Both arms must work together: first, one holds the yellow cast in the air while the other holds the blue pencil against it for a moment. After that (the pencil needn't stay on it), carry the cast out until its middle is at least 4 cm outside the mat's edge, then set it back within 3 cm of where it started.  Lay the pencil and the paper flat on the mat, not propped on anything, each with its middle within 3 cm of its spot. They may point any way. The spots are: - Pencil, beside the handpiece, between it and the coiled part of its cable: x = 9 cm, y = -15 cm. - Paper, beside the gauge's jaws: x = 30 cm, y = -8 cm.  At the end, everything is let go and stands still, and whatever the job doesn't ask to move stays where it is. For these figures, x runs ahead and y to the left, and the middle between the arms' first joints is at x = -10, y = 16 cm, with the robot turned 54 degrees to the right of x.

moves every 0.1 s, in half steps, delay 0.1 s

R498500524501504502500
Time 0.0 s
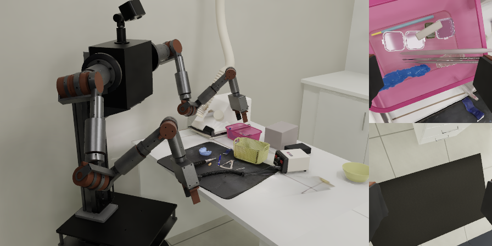C520 R510684554528596490532481407072e430660546 L584683768527596493531484406072e509665762

R495500546501508502500 L501496497
R494500579503512503500 L501496497
R491502601506516504500
R495502612506516504500e544512557
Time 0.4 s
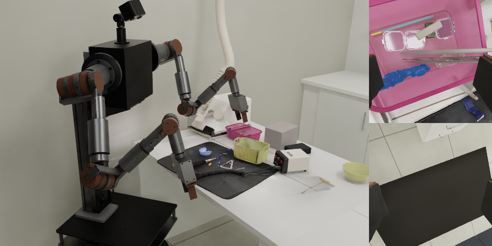C520 R507685569523597490524484404072e435663554 L584683768527596493531484406072e509665762

R493502613506518504500e544508557
R492500609504516505500
R493500613504516505500
R492500615506518504500
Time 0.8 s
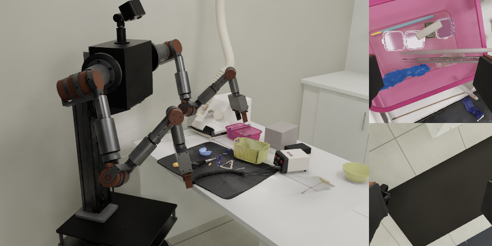C520 R505686592518598490511488401072e443665568 L584683768527596493531484406072e509665762

R492500613506516504500e535500568
R492502613506516504500e534496564
R492500609503516503500
R491502612504518505500
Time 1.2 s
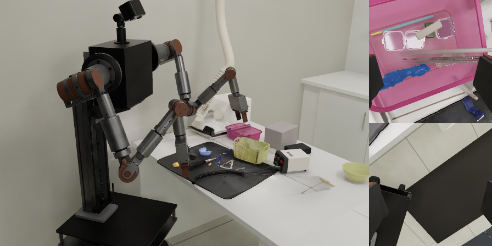C520 R503687616513599492497492400072e449666585 L584683768527596493531484406072e509665762

R490502614506518504500
R490500614506516504500e516492581
R489502612506516506500e515488578
R490504610504516505500
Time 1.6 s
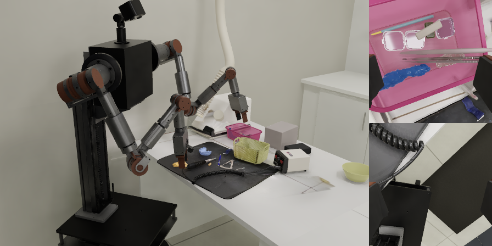C520 R500687640508600495483496401072e451666604 L584683768527596493531484406072e509665762

R489508612504518505500
R488514610506518504500
R486518609506516506500e496484567
R486524609505516507500e500480559
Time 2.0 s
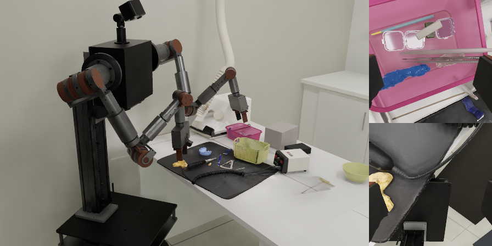C520 R497691663503600498470499405072e450663621 L584683768527596493531484406072e509665762

R491526605504516505500
R492522584503514503500
R491518563501510504500
R497510533e514490504
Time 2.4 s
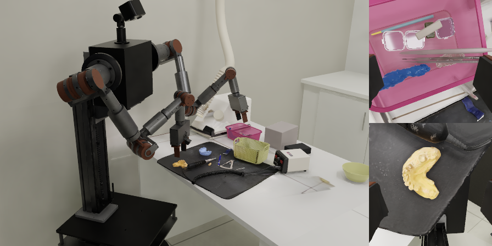C520 R496696681500600500460500408072e449660631 L584683768527596493531484406072e509665762

R499500509e519496487
R504498494
hold
hold
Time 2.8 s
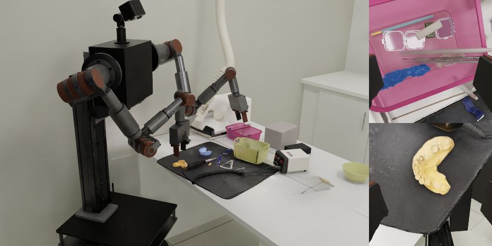C520 R496696683499600501460500409072e450659631 L584683768527596493531484406072e509665762

hold
R506526498500502500500
R509554497500504500500
R504554494
R501542496e510506469
R499536498e518504466
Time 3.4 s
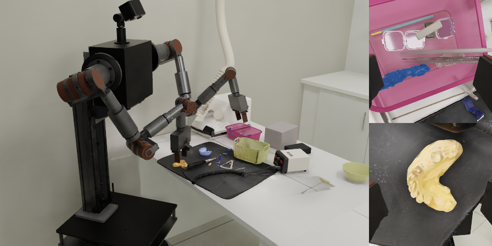C520 R496706683499600501458500409072e449661629 L584683768527596493531484406072e509665762

R504532494
R501516497
hold
hold
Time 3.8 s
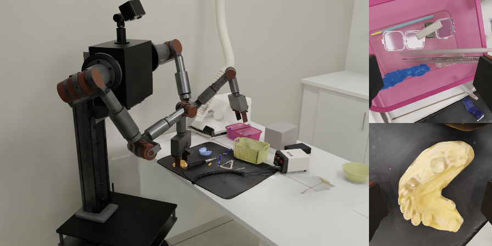C520 R497710682500600500458500409072e451661625 L584683768527596493531484406072e509665762

hold
R500502500
R500504500
R500504500
R500506500e517496481
R500506500e520496478
R505504496
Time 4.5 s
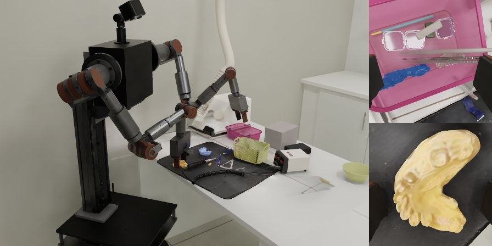C520 R497711682499600501458500409072e451661624 L584683768527596493531484406072e509665762

R501504497
R500506500
R500506500e514496485
R499506498e517494481
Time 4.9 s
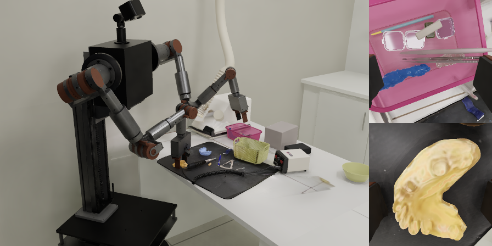C520 R497712682499600501458500409072e453661622 L584683768527596493531484406072e509665762

R501504497
R502504499
R500500500
R500500500
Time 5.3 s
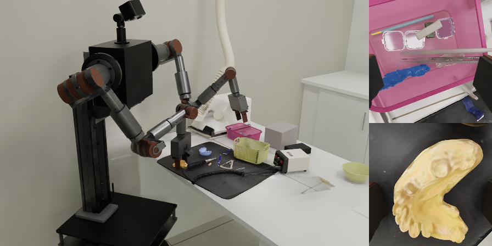C520 R497712682500600500458500409072e455660621 L584683768527596493531484406072e509665762

R500500500
R499498498
R499496498
hold
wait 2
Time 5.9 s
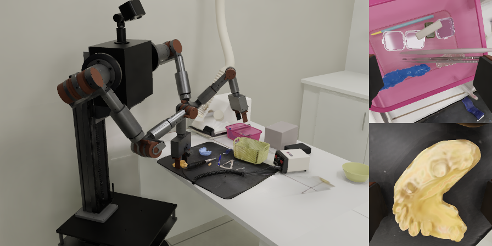C520 R497712682500600500458500409072e455660621 L584683768527596493531484406072e508665761

hold
R500500500500500500460 L490500478502492499464
R500500500500500500460 L478498455503482501464
R502500499500500500460 L463496426503474503483
R500500500500500500460 L454496408505468502500e460500470
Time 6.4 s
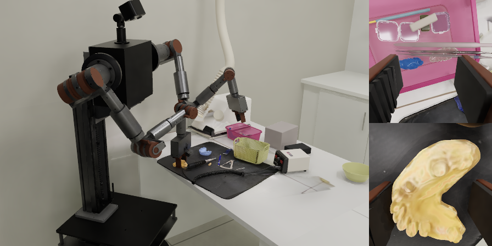C520 R497712682500600500458500409052e455660620 L580682759527596498544486411039e505664757

R500500500500500500460e516492486 L451496399507468502500e477512502
R500500500500500500460e520490484 L451498405509470501500
R503476497 L451496405507468502500
R500450500 L451494405507468502500e518492491
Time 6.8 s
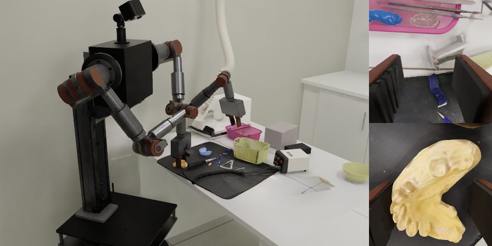C520 R496711681499600500458499409052e457659619 L570681739524597510566491426038e501663752

R497440497 L454494406506468500500e528486490
R495438491 L456494405506468500500
R493454486500474500490 L456498405507468502500
R491470482500448500490e542478457 L453500404507466502500e545462471
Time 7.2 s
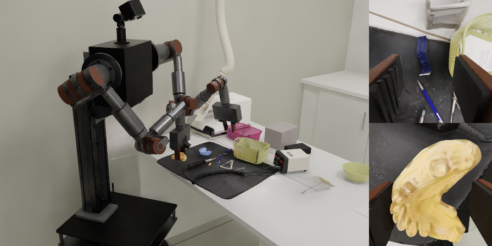C520 R496698680499600501465500406052e461656618 L559681718518596520584496446038e506659748

R489478476500444500490e543478449 L455518410509466501500
R492480471499446498490 L459536415509466501500
R494490483499470498490 L462554422507466502500
R497500492500494500490 L467566431507466502500
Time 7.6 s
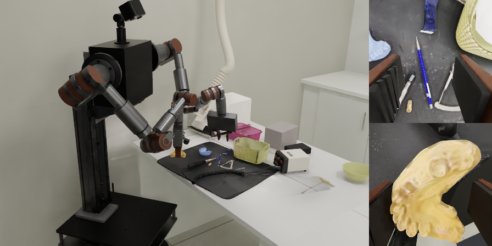C520 R494694676500600501500501400052e466654611 L550689700510595530596499471038e513652742

L473554448506474500500
L482538462506480500500
Re514488491 L491520482503490501500
Re514488491
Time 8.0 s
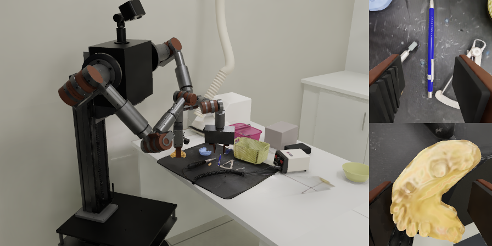C520 R493695676499600501500501400052e467653610 L545698691504594534599501486038e518646738

hold
hold
hold
hold
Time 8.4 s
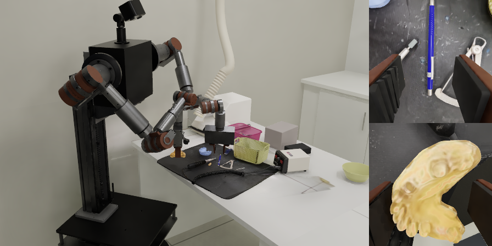C520 R493695676499600501500501400052e468652609 L545698691504594534599501486038e519645738

hold
hold
hold
L503522501500502500485
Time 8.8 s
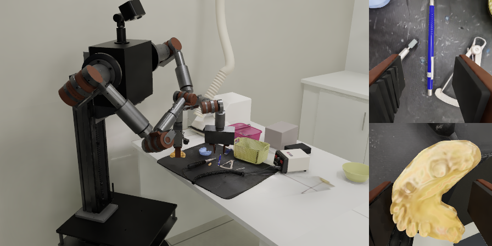C520 R493695676499600501500501400052e468652609 L545698691504594534599501485038e518645738

L503542503499504498485
L502546506502502499494
L499542504
L501532504
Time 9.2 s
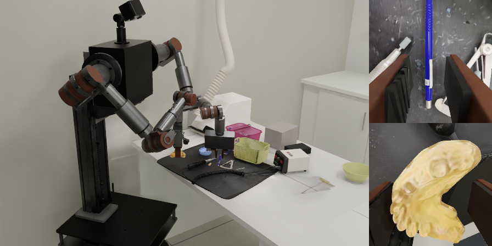C520 R493695676499600501500501400052e468652609 L546706691505594534599500484024e518647740

L501526502
L501514502
L500504500
hold
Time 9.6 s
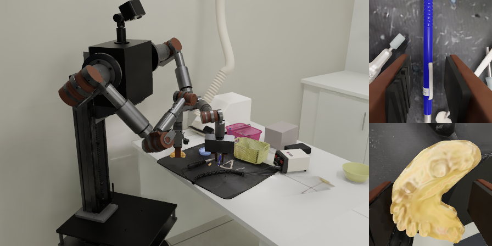C520 R493695676499600501500501400052e468652609 L546710692505594534599501484024e518647740

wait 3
L498502501
L498504501
L498504501
L498504501
L498504501
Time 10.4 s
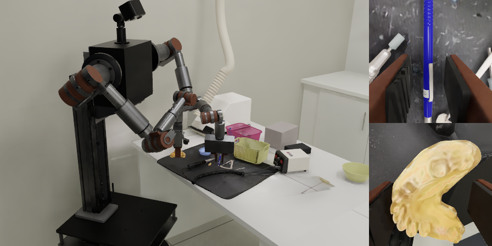C520 R493695676499600501500501400052e468652609 L546710692505594534599500484024e517648740

L500504500
L500504500
L500504500
L500506500
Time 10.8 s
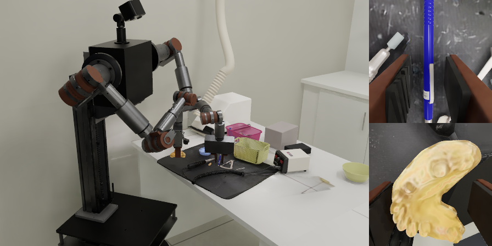C520 R493695676499600501500501400052e468652609 L546711692505594534599500484024e517648740

L498506501
L498504501
L500504500
L500500500
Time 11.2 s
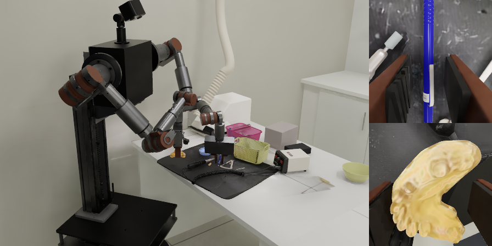C520 R493695676499600501500501400052e468652609 L546712692505594534599500484024e517648740

L500500500
L500500500
L499498503
L499496503
hold
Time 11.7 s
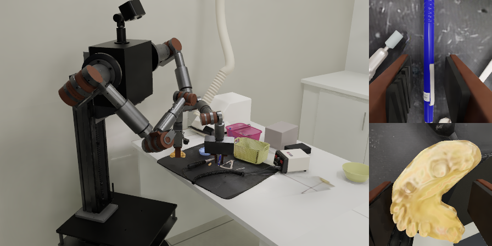C520 R493695676499600501500501400052e468652609 L546712692505594534599500484024e517648740

hold
hold
hold
L500500500500500500477
L500500500500500500477
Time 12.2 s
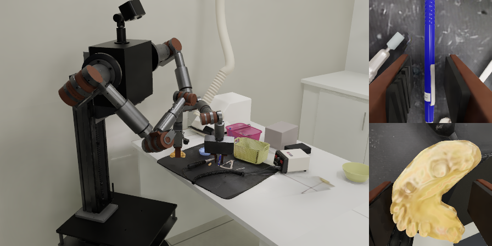C520 R493695676499600501500501400052e468652609 L546711692505594534599500484009e517648740

L500500500500500500493
L500500500500500500493
L500500500500500500493
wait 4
R510494480500496500490 L496478499
R520488461 L492458501
R533484437500494500490 L496436499
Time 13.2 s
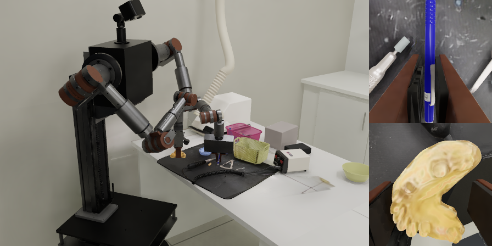C520 R495694672499600501502501400052e469651605 L545708693505594534599501484008e517648740

R538482423500490500490 L501420497
R541480418497492499490 L505416496
R539480418497492499490 L506418498
R532484435 L503436497
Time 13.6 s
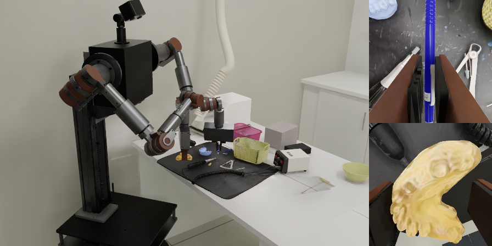C520 R503690655499600500509500400052e472649594 L545690693506594535599500483008e519645738

R524488453500496500490 L503454497
R511494477 L504476499
R504500492 L502494499
hold
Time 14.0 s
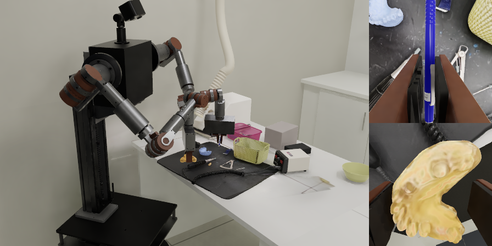C520 R506688649499600500511500401052e473647587 L546685692506594534599500483008e520642737

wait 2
Le500500500
L499500498501502502493e500500500
L499500498499506503493e500500500
L497500499499510504493e499504503
L497502499498512507493e499502503
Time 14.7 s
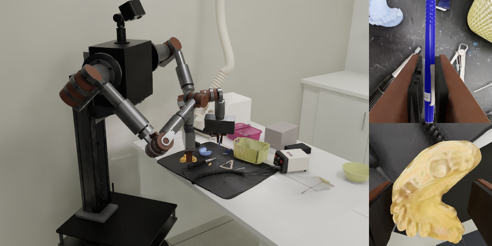C520 R506688649499600500511500401052e473647587 L546684692506594534598501479008e520642737

L497504499498516507493e499504503
L497504497498518507493e499504503
L496504495497520510493e499504503
L496504495496522512493e499504503
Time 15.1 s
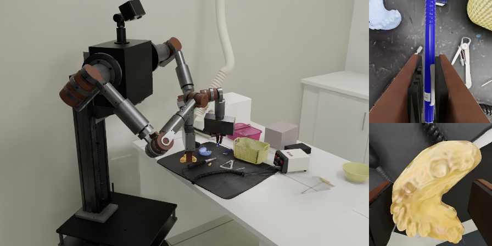C520 R506688649499600500511500401052e473647587 L545685691505595531594507466008e520643737

L496504495496524512493e499504503
L496504495496528512493e499506503
L494504496496530512493e498506505
L494506496496532512493e498506505
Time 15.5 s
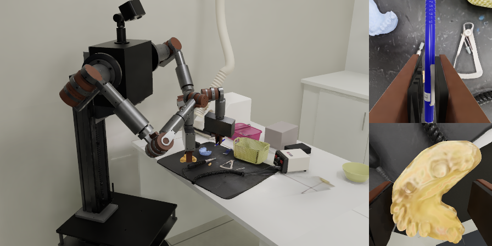C520 R506688649499600500511500401052e473647587 L544685690502596528584514447008e520644738

L494506496494534513493e498506505
L494504496494534513493e498506505
L494504496494536513493e498506505
L495506493492540513493e498506505
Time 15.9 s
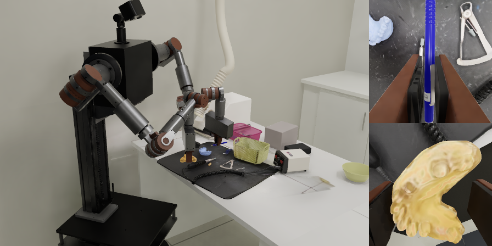C520 R506688649499600500511500401052e473647587 L543686689500597523565518426008e519645739

L495506493492542513493e498506505
L494504494492542513493e498506505
L494504494492542513493e498506505
L494504494490542514493e498506505
